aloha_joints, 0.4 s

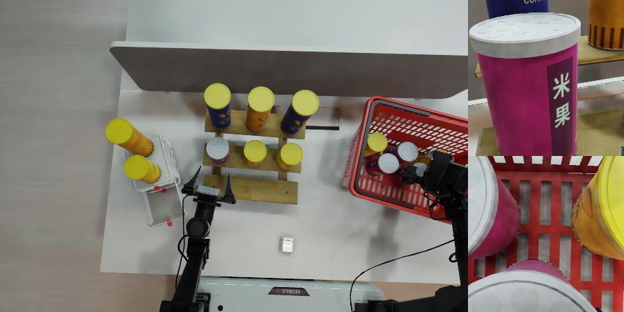R joints -15 110 86 -36 -2 0, 463 -424 99, 46 -10 -88, -24 -97 -1, 67. L joints -2 89 28 60 9 2, 430 265 176, 98 -18 -6, -18 -98 0, 87. Camera 315 193 1079, 19 1 -98, 4 -100 -1
[-0.035, 1.549, 0.485, 1.041, 0.151, 0.026, 0.99, -0.264, 1.928, 1.505, -0.631, -0.032, -0.007, 0.76]

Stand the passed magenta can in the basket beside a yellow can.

[-0.035, 1.548, 0.484, 1.050, 0.146, 0.019, 1.00, -0.267, 1.925, 1.507, -0.620, -0.015, -0.006, 0.29]
